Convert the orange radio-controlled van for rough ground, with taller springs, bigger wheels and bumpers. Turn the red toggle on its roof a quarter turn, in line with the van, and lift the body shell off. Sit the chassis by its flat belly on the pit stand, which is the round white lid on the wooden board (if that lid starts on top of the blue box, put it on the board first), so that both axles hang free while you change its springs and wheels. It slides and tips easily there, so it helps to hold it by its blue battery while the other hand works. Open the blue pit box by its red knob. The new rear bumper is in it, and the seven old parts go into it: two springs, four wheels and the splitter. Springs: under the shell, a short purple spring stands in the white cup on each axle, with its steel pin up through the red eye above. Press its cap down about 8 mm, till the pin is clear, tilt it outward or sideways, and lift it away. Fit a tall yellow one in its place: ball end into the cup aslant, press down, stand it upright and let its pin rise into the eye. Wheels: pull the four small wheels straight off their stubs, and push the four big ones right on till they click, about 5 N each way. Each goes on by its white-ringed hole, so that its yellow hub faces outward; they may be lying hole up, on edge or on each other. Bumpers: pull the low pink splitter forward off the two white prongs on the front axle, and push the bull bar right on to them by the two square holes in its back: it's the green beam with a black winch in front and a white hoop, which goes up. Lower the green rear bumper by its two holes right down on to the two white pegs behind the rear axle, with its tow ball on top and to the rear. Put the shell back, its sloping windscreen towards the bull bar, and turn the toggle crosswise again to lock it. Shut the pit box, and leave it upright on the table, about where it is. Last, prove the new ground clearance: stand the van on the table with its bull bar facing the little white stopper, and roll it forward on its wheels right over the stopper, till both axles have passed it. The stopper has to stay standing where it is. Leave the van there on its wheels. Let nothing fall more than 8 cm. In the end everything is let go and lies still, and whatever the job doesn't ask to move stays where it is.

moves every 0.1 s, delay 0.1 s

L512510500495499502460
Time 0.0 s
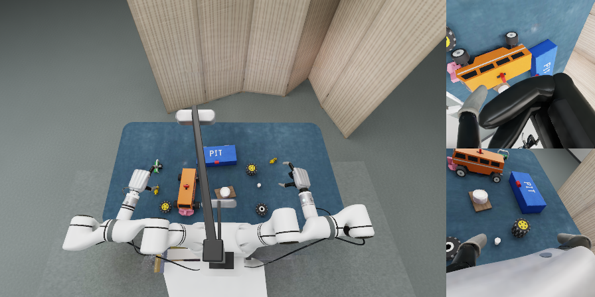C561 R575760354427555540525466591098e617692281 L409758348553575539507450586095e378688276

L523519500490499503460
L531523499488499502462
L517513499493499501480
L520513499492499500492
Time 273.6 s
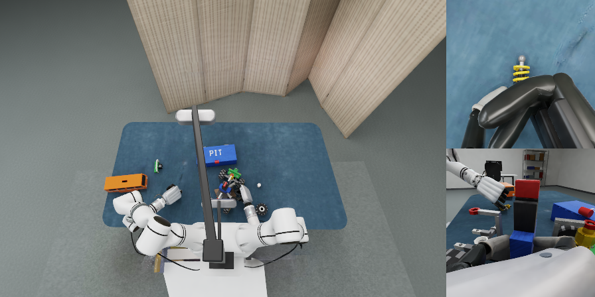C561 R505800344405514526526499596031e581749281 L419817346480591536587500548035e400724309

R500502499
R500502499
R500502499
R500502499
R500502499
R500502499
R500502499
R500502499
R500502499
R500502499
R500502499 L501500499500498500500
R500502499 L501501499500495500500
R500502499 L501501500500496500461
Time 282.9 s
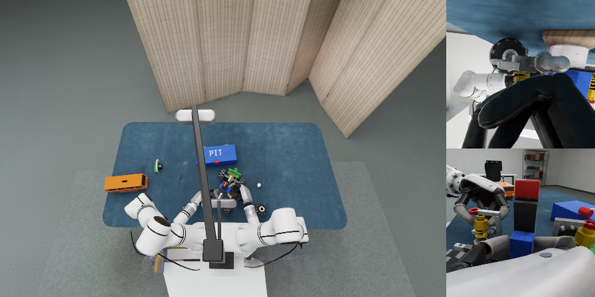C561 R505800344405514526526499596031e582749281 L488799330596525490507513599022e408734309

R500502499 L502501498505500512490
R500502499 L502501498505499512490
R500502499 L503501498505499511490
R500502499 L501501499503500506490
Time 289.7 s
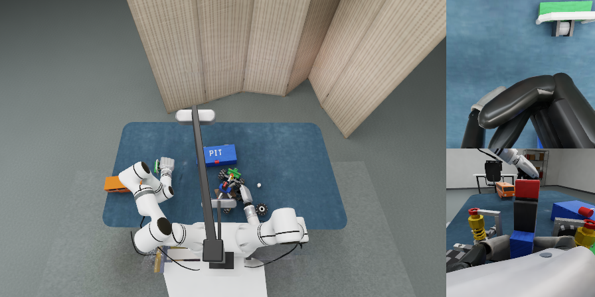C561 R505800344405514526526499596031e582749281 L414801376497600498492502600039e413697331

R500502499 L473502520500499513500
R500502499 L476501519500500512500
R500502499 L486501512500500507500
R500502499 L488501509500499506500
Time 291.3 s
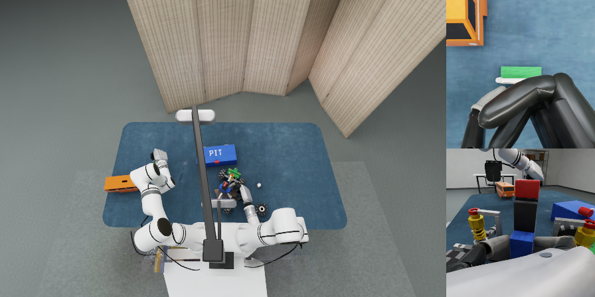C561 R505800344405514526526499596031e582749281 L394802390465594497490499599039e420704333

R500502499
R500502499
R499502499
R499502499
R500502499
R500502499
R499502499
R499502499
R500502499
R500502499
R499502499 L499511500
R499502499 L499521499
R500502499 L500524496
R500502499 L500519498
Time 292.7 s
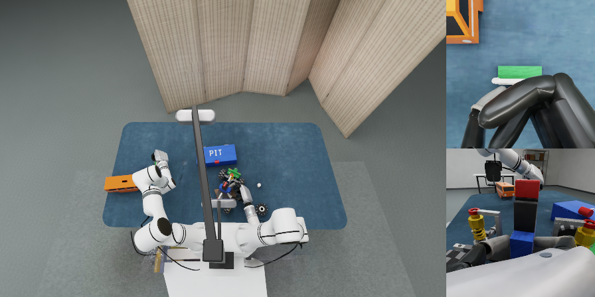C561 R505800344405514526526499596031e582749281 L394806390465594498490499599040e421708332

R499502499 L499513500
R499502499 L499511499
R500502499 L499509499
R500502499 L499509499
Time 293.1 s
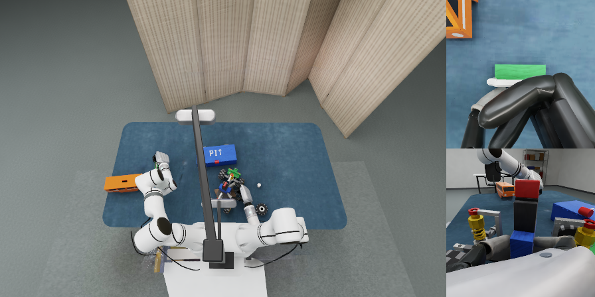C561 R505800344405514526526499596030e582749281 L394812390465594497490499599040e422714331

R499502499 L499508499
R499502499 L499508499
R500502499 L499508499
R500502499 L499507498
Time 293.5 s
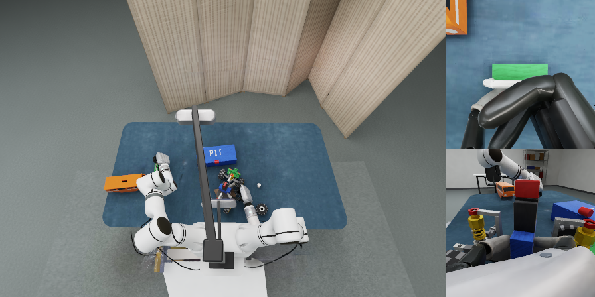C561 R505800344405514526526499596030e582749281 L394815390465594497490499599040e423717329

R499502499 L499504498500500500460
R499502499 L499501499500500500460
R500502499 L499500499500500500481
R500502499 L499500499500500499481
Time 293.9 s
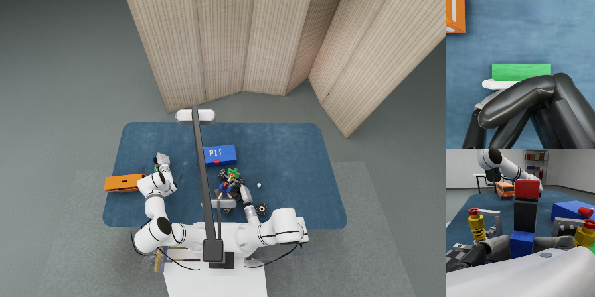C561 R505800344405514526526499596030e582749281 L394816390465594497490499599025e423719329

R499502499 L499500499500500499481
R499502499
R500502499
R500502499
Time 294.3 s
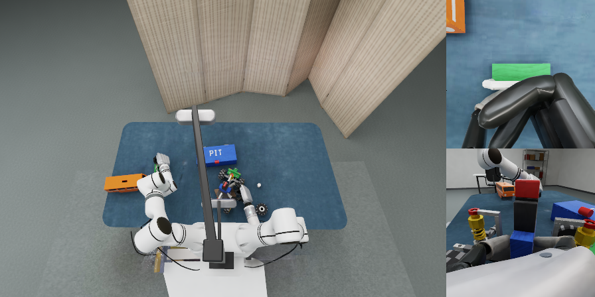C561 R505800344405514526526499596030e582749281 L394816390465594498490499600025e423719329

R499502499
R499502499
R500502499
R500502499
R499502499
R499502499
R500502499
R500502499
R499502499
R499502499
R500502499 L502491499
R500502499 L503482498500501500490
R499502499 L512479492501509501490
R499502499 L519482484501517501490
R500502499 L513491486500512501490
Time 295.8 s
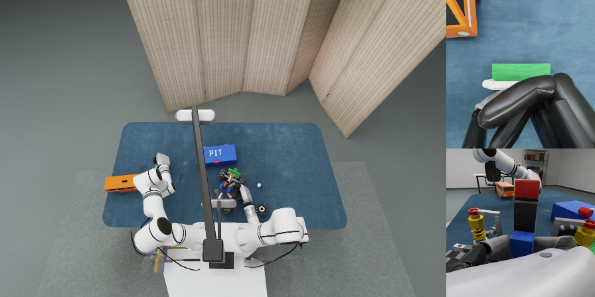C561 R505800344405514526526499596030e582749281 L396812387466594499495499600025e420713330

R500502499 L511491486501512501490
R499502499 L518489481501517500490
R499502499 L522491474500519500490
R500502499 L521490476501519501490
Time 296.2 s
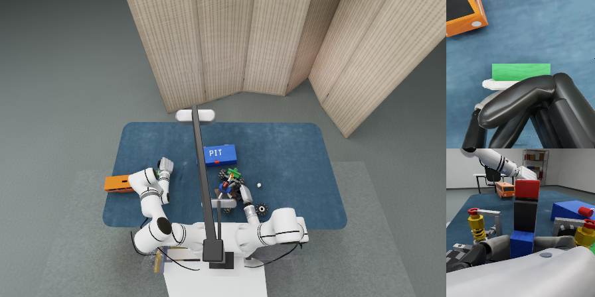C561 R505800344405514526526499596030e582749281 L405808378467594507520500598025e417710330

R500502499 L521489476501520501490
R499502499 L521489475500519500490
R499502499 L521490475500519500490
R500502499 L522490476501520500490
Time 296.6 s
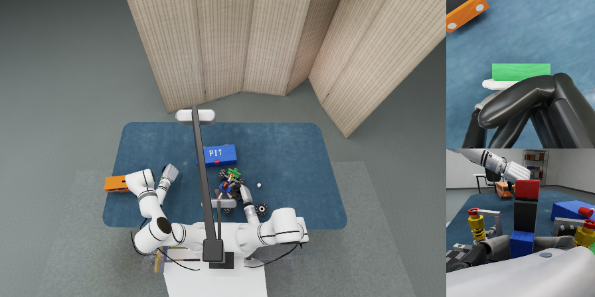C561 R505800344405514526526499596030e582749281 L414805367470594515546501589025e414709329

R500502499 L521490476501520500490
R499502499 L522490475501519500490
R499502499 L523490475501519500490
R500502499 L524491474500520500490e496500498
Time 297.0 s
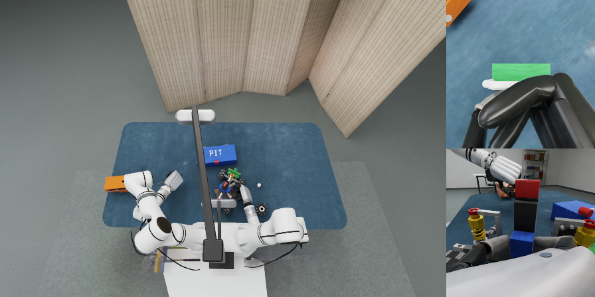C561 R505800344405514526526499596030e582749281 L423801356475594523569500572025e412710328

R500502499 L523491474500520500490e497499499
R499502499 L522490475500519499490
R499502499 L523490476501519499490
R500502499 L524490476501520499490
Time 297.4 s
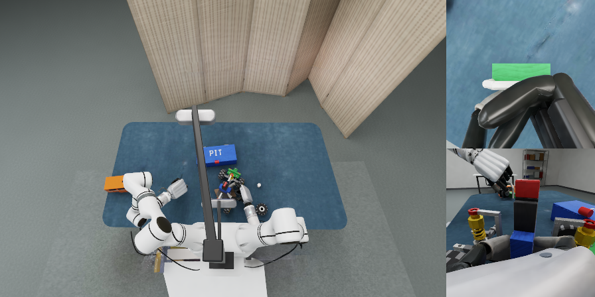C561 R505800344405514526526499596030e582749281 L432798345482594529586501550025e412710327

R500502499 L525491475500520499490
R499502499 L526492476500520500490
R499502499 L517495486500512500490
R500502499 L518496486500511499490e503497502
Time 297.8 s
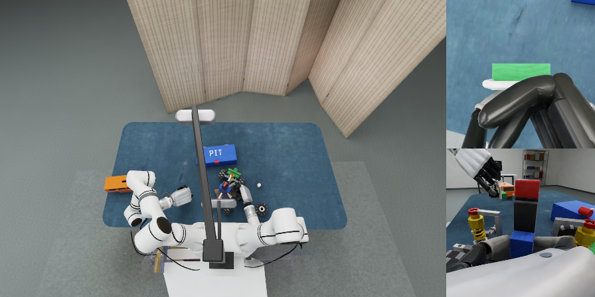C561 R505800344405514526526499596030e582749281 L441795336490594532597501526025e415711329

R500502499 L523496481501516499490e506498503
R499502499 L518497486500512499490
R499502499 L519500487500512500490
R499502499 L525502482501515500490
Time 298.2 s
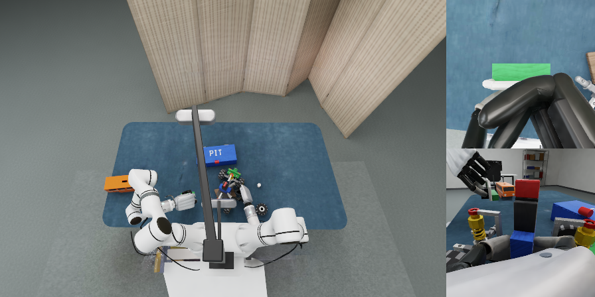C561 R505800344405514526526499596030e582749281 L448794330496594533600501509025e417710330

R499502499 L522501483500513499490
R499502499 L522503484500512499490
R500502499 L527505483501514500490
R499502499 L526505483500513499490
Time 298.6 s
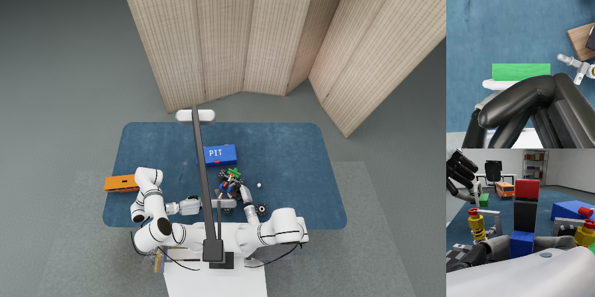C561 R505800344405514526526499596030e582749281 L457796323502594533600501491025e424712332

R499502499 L527505485500513499490
R500502499 L530507484500514499490
R499502499 L529507484500513499490
R499502499 L525508486501512500490
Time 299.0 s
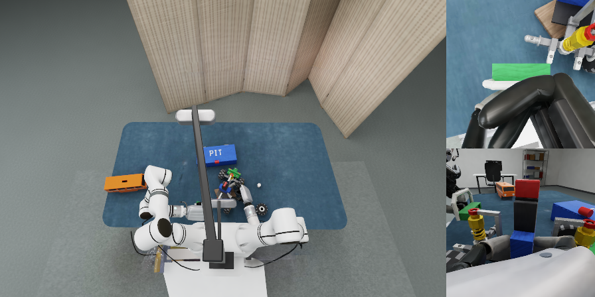C561 R505800344405514526526499596030e582749281 L466798316508595531597500475025e431713333

R499502499 L522507489501511500490e515500501
R499502499 L520506491500509499490e512499501
R499502499 L516504494500507499490
R499502499 L514503495501506499490
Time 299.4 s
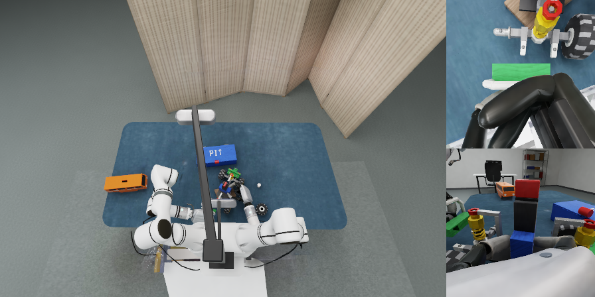C561 R505800344405514526526499596030e582749281 L475802311512595530592500460025e438714334

R499502499 L511502496501504499490
R499502499 L508503499
R499502499 L506505502
R499502499 L506506503500502499490
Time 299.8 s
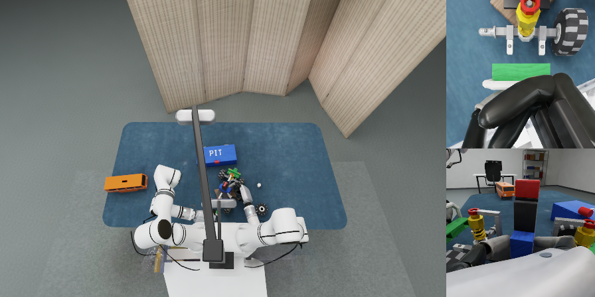C561 R505800344405514526526499596030e582749281 L478803310514595529590500456025e441715334

R499502499 L506505503
R499502499 L506504503e498499500
R499502499 L505502502e497499501
R499502499 L503500502
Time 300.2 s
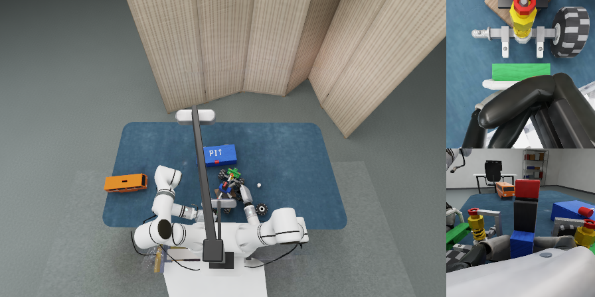C561 R505800344405514526526499596030e582749281 L480806311515595529589500455025e441715333

R499502499 L502499501
R499502499
R499502499
R499502499
R499502499
R499502499
R499502499
R499502499
R499502499
R499502499
R499502499
R499502499 L502501503502500499490
R499502499 L504501505503500498490
R499502499 L504501506
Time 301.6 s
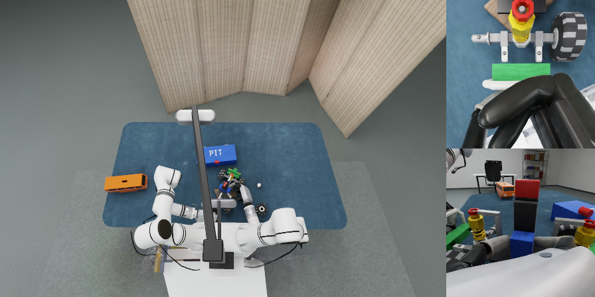C561 R505800344405514526526499596030e582749281 L481806312516594530589500454025e441715333

R499502499 L504501506
R499502499 L504500507
R499502499 L504500508
R499502498 L504500508
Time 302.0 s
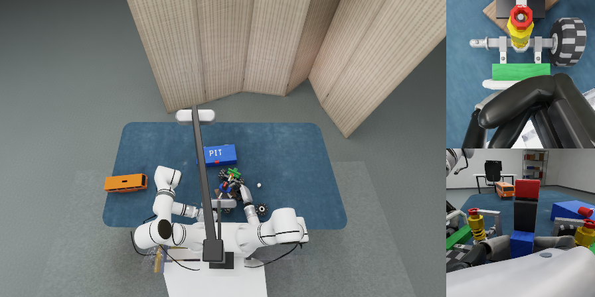C561 R505800345405514526526499596030e582749281 L482806313517594531589499454025e441715333

R499502498 L505499509e497494502
R499502498 L504500508e496494502
R499502498 L504500508
R499502498 L502500506
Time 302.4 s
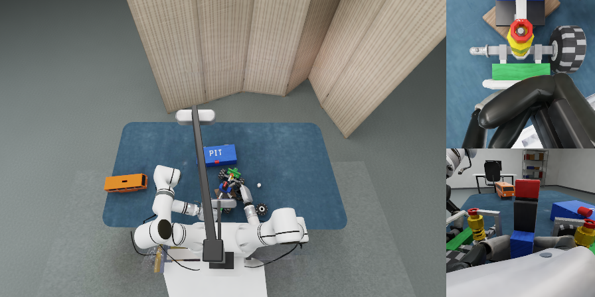C561 R505800345405514526527499596030e582749281 L483806316517594531589499454025e441714334

R499502498 L500500503
R499502498 L500499502
R499502498
R499502498
R499502498
R499502498
R499502498
R499502498
R499502498
R499502498
R499502498
R499502498
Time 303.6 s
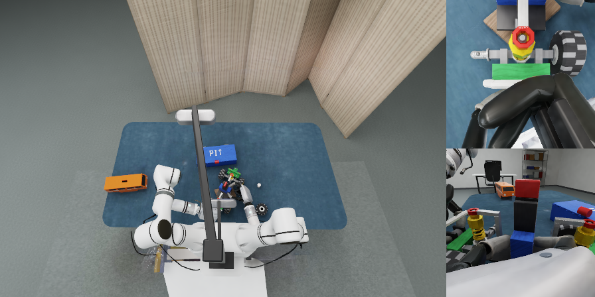C561 R505800345405514526527499596030e582749281 L484806317517593531589499455025e441713334

R499502498 L500500500500500500527
R499502498 L500500500500500500527
R499502498 L500500500500500500517
R499502498 L500501498500501501505
R499502498 L500501498
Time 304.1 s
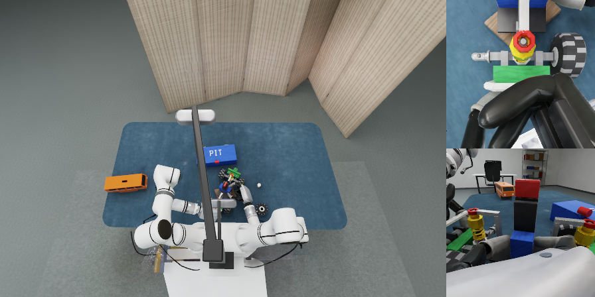C561 R505800345405514526527499596030e582749281 L484806318517593532589499455039e441713334

R499502498 L499501499
R499502498
R499502498 L496498493
R499502498 L493494487
